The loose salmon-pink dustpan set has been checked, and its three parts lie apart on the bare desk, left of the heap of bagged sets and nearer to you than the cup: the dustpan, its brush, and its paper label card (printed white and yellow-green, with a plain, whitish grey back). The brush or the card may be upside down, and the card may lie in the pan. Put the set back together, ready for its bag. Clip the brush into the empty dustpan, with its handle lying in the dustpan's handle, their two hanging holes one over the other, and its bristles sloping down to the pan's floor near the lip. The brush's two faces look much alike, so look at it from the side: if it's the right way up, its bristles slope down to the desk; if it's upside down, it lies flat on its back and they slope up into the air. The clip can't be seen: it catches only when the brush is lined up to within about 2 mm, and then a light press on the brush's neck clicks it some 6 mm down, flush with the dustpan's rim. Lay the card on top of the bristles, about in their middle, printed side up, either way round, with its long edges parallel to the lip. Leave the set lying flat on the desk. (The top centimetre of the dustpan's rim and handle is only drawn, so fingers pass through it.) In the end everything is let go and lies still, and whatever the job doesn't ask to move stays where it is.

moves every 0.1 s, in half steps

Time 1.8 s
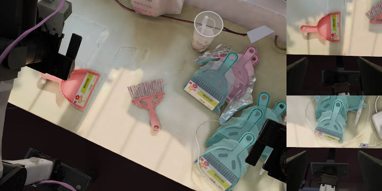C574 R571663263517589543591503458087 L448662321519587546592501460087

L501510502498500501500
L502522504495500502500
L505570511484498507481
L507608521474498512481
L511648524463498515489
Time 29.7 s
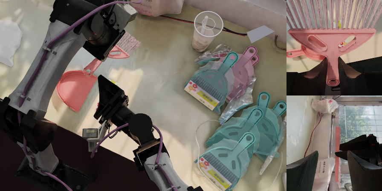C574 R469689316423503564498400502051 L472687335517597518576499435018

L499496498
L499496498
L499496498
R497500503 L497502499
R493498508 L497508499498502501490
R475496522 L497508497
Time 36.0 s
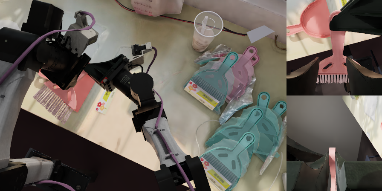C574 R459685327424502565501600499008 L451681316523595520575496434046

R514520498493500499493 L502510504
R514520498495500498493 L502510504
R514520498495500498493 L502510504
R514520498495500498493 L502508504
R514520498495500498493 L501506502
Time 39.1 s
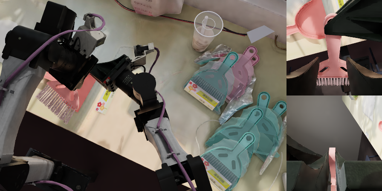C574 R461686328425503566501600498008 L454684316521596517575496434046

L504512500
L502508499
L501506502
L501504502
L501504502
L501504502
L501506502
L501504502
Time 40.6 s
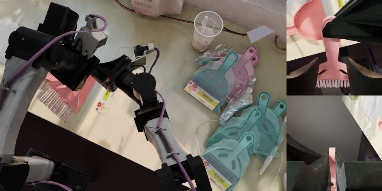C574 R461686328425503566501600497008 L455686316520596517576495435046

hold
hold
L500500500498500501460
L500500500500500500460
L500500500500500500474
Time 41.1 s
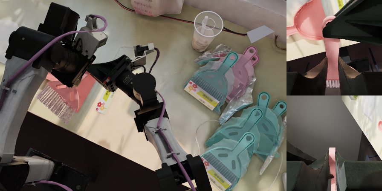C574 R461686328425503566501600497008 L455686316520596517576495435017

L498500501500500500484
L498500501500500500484
L498500501500500500484
R500500500500500500529
R500500500500500500529
R500500500500500500522
hold
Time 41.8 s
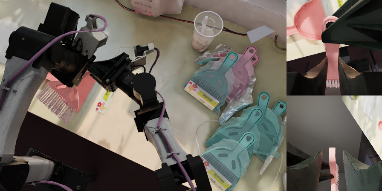C574 R461686328425503566501600497036 L455686316520596517576495435017

hold
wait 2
R509500491
R520500482
R553496456
R580480433
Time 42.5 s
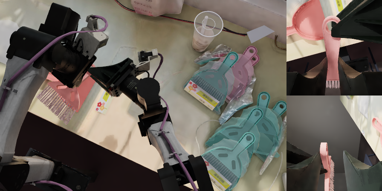C574 R466690324425505566502600494037 L455686316521597516575494435017

R604460418509508485500 L495500502500492500490
R612450419515516469500 L487504506502484499490
R625426413525526443500 L465524514501452502490
R641414410530534421500 L440540518501422502490
R660412412532534405500 L416550518499392503490
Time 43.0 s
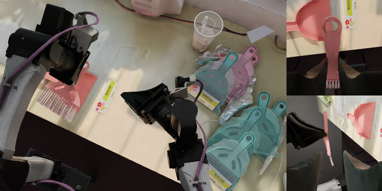C574 R492686304440531574528595483037 L450692319515597520589495454017

R671416423530534396500 L407552518501374502490
R676422434519528395500 L404554517499364503490
R679410439512522396500 L406558516499360503490
R681408438503514400500 L405558519500358504490
R683412433493508402500 L405564519497358503490
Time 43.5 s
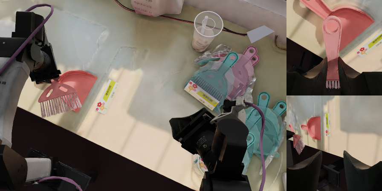C574 R522679286476562575568566468037 L433704324496597524596497527017

R684420430482502412500 L410570519497364503490
R684426430470496419500 L417572515497370503490
R679440430460490430500 L441564509499402503490
R676444427455486439500 L459558507499430503490
R643450442465482452500 L478540501499460503490
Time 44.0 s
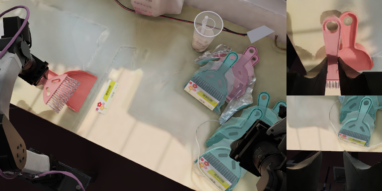C574 R557669269507585552585523452037 L419718327481597513555500584017

R611456454475480463500 L486526498499476503490
R564466471488482473500 L489512496501486502490
R535474484495486480500 L490506498501490502490
R513478490501490487500 L490504498499494503490
R507478492501494488500 L490502498499494503490
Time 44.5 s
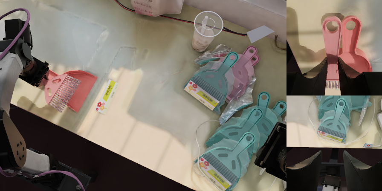C574 R571666265513590542590507457037 L418721327480597511548500588017

R506480493502498490500 L490502498
R504480494503498492500 L490502498
R504480494503498492500 L490502498
R504480494503498492500 L490502498
R504480494503498492500 L492502497
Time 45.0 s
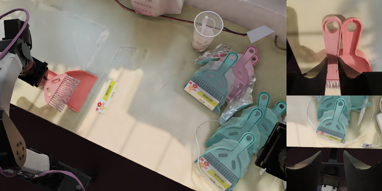C574 R571666264514590542591506458037 L418721327479597511547500588018

R504480494503500492500 L495502498
R504480494503500492500
R504480494503500492500
R502480495504500494500
R502480495504500494500
R502482495502500495500
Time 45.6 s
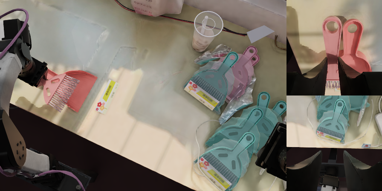C574 R571665264514589542591505458037 L417721327479597511546500589018

R502484495502500495500
R502484495502500495500
R502486495
R503486497
R503486497
R500486496
R500488496
R500488496
R500488496
R500488496
R500488496
R500488496
R501488497
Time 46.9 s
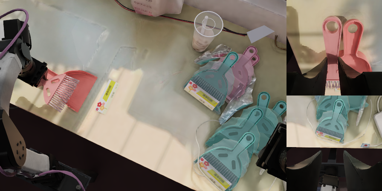C574 R571664264516589543590505458037 L417721327479597511546500589018

R501492497
R499494498
R499496498
R499496498
R499496498 L506502504
R499496498 L512504508
R499496498 L526510519502500504490
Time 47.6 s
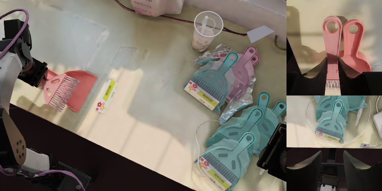C574 R572664264516589543591504458037 L417722327479597509545501589018

L537512529502500505490
L542512534505500506490
L531504530506498504490
L523500531509498505490
L518498531508498503490
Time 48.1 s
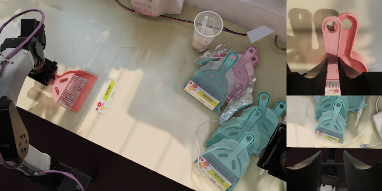C574 R572664264516589543591504458037 L423726329476597508544504590018

L520500530508500503490
L520498530508500503490
L516492530510500502490
L512496526508502503490
L509498525507502501490
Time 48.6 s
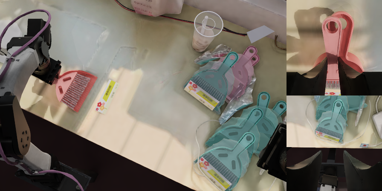C574 R571664264516589543591504458037 L425728331475596508543504590018

L509500520507502501490
L508498518507502501490
L508498514504504500490
L509498509
L509498509
L509496509
L509496509
L509496509
L509496509
L509496509
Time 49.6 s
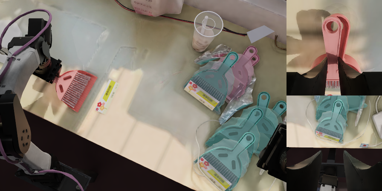C574 R571663264516589543591504458037 L425729332474596509543503590018

L509496509
L506496508
L503496507
L501496508
L501496506
L501496506
L501496506
L500496504
L500496504
L500496504
L500496504
L500496504
L502496504
L502496504
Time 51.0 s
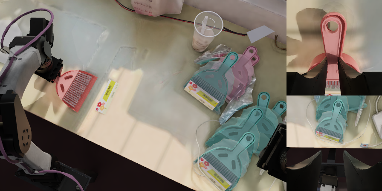C574 R571663264516589543591504458037 L426729333475596510544502590018

L502496504
L502496504
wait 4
L500502500
L502504499
L504508498
L504510498
L503516497
L500520491496500500490
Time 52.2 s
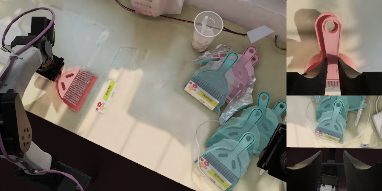C574 R571663264516589543591504458037 L426729335475596512545500589018

L501524487494500501490
L501528482491500500490
L500530480491500500490
L500530480489500500490
L499530478489500500490
L499530478489500500490
L499530478489500500490
L499530478489500500490
L499530478489498500490
L499530478489498500490
L499530478489498500490
L499530478489498500490
L499522478491498500490
L500514480491498500490
L500492480493498499490
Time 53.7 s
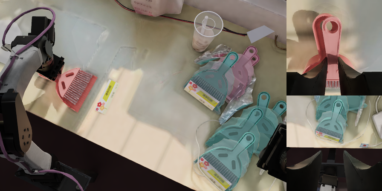C574 R571663264516589543591504458037 L426729335475596513545500589018

L499468483496498500490
L500462491
L501460502
L501470502506498499490
L500476500
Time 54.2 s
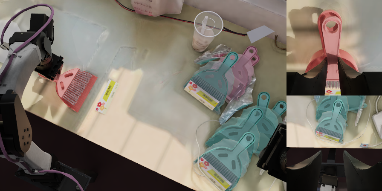C574 R571663264516589543591504458037 L426726334475596510545503589018

L499480498
L499480498
L499480498
L499480498
L499480498
L499484498
L499492498
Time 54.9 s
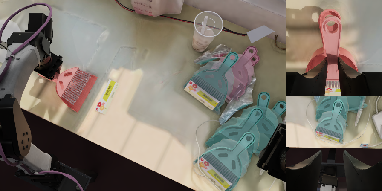C574 R571663264516589543591504458037 L426724334475596512545501589018

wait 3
L499504498
L501506497
L500512496
L499518494
L499522494
L500528491
L501534487
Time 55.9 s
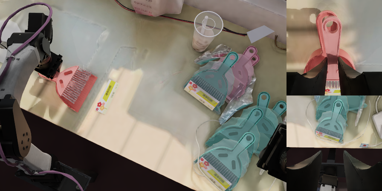C574 R571663264516589543591504458037 L426724335475596514545499589018

L500534485
L500532485494500501490
L501530487494500501490
L500528485494500501490
L500528485494500501490
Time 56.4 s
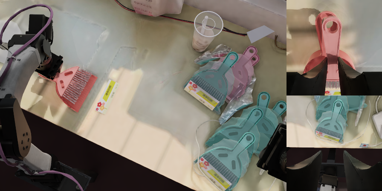C574 R571663264516589543591504458037 L426725335475596515545499589018

L500526485494500501490
L500524485494500501490
L501524487494500501490
L501524487494500501490
L501524487494500501490
L501524487494500501490
L501524487494500501490
L499520487494500501490
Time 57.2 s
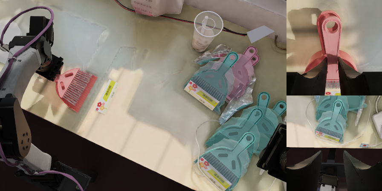C574 R571663264516589543591504458037 L426727334475596514545499589018

L499516492
L500512496
L500512496
L500512496
L500512496
L498510496
L498510496
L499508498
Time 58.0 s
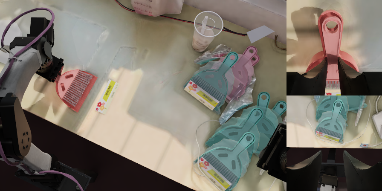C574 R571663264516589543591504458037 L426728333475596513545500589018

L499506498
L499506498
L499506498
L499506498
L499506498
L499506498
L499506498
L499504498
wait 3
L499502498
hold
L499506498498500501490
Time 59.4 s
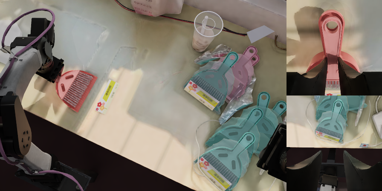C574 R571663264516589543591504458037 L426729333474596512545501589018

L500508500
L499510498496500500490
L501512497
L500512496494500501490
L501514493493500499490
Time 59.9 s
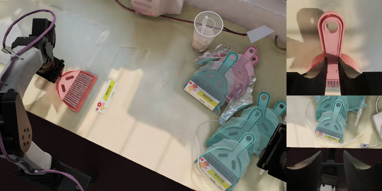C574 R571663264516589543591504458037 L426730333474596510545503589018

L500516489493500499490
L501520487491500500490
L501520487491500500490
L500520485491500500490
L502520484489500500490
L502520484489500500490
L500520485489500500490
L502520484489500500490
L502520484489500500490
L500520485491500500490
L502520484490500498490
L502520484488500499490
L502520484488500499490
L501516487493500499490
L500510491497500499490
L500500496502500499490
L501488502508500499490
L501488502508500499490
L501488502508500499490
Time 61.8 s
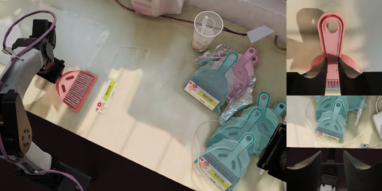C574 R571663264516589543591504458037 L426731333474596511545502589018

L501488502506500499490
L501488502
L501488502
L501488502
L501488502
L501488502
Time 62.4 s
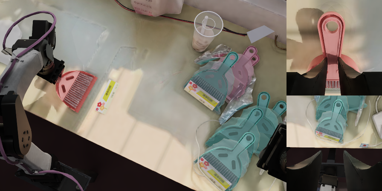C574 R571663264516589543591504458037 L426730333474596512545501589018

L502488504
L502490504
L501494502
L501496502
hold
L501496502
L501496502
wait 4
L501502502
L500506500497500499490
L501512497495500498490
L501518497493500499490
L501518497493500499490
L501518497493500499490
L501518497493498499490
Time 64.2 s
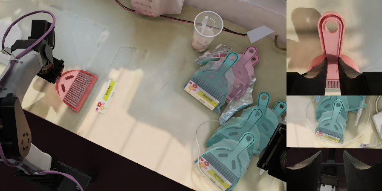C574 R571663264516589543591504458037 L426730333474596513545500589018

L501518497493500499490
L502514499495500498530
L500508500497500499530
L500508500497500499523
L500508500
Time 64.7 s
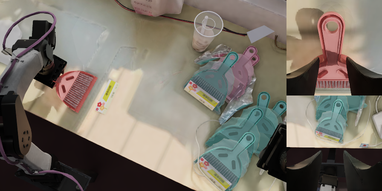C574 R571663264516589543591504458037 L426731333474596512545501589046

L500508500
L500508500
L502508499
L501500502
L499492503
L496466506
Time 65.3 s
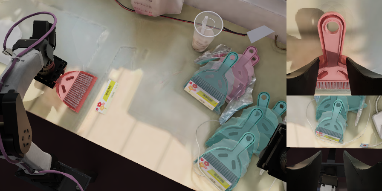C574 R571663264516589543591504458037 L426731332474596510545503589046

L493440510
L490422518
L488414521508500499500
L502430514509514496500
L518444510508528494500
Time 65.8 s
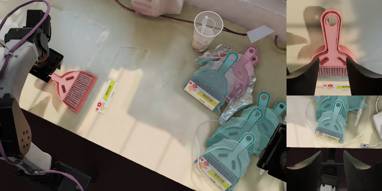C574 R571663264516589543591504458037 L426721333475596509547503588046

L558464493501562488500
L590476486495592485500
L621482476489618481530
L631486469485628481530
L632488467480634485517
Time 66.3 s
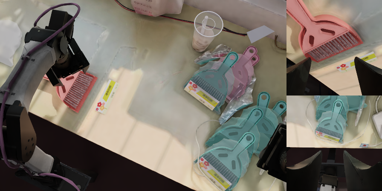C574 R571663264516589543591504458037 L446718329491599513589502546075

L634492470479636488500
L626504472477630493500
L617510472478624495500
L583520480485592496500
L554530489491566495500
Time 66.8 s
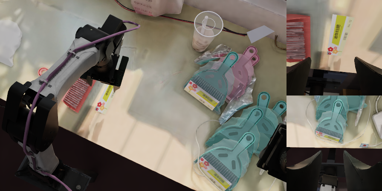C574 R571663264516589543591504458037 L469721322499600500596501471076

L524526496495536498500
L511520504498520496500
L504512505499510498500
L503506501499506498500
L502506499
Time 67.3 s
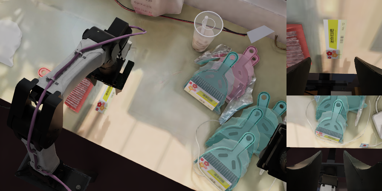C574 R571663264516589543591504458037 L471724323499600500592500462076

L502506499
L502506499
L502506499
L502506499
L502506499
L501504497
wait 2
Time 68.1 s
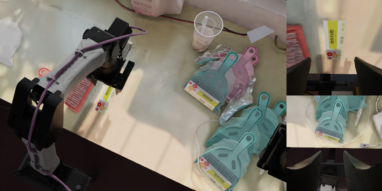C574 R571663264516589543591504458037 L471724323500600499592500460076

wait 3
L500508496
L499516492
L498530486
L496538482
L497534479
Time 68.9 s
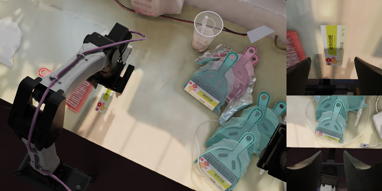C574 R571663264516589543591504458037 L470730321500600499592499460076

L497528484
L499522487
L500518491
L501516493
L502516495
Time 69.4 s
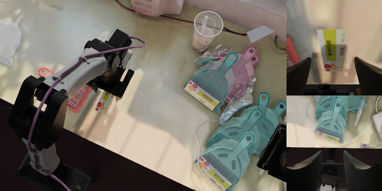C574 R571663264516589543591504458037 L470734320500600500591499459076

L500514496
L499516492495498502500
L498516490495498504500
L499514492
L499514492
L499514492495498504500
L499514492495498504500
L499514492
L499514492
L499514492
L499514492
L499514492
L499514492
L499514492
